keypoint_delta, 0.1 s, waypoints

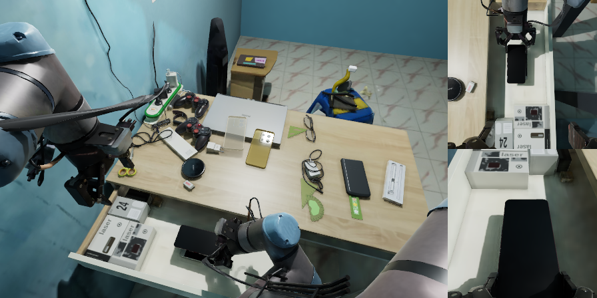R -18 795 246, -51 85 14, 26 0 97, 74. L -222 451 265, 10 100 -3, -26 0 -97, 88. Camera 762, 0 78 63, 100 -1 0

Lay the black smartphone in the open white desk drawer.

R507521486503499515495500484 L499500500502500500502499500
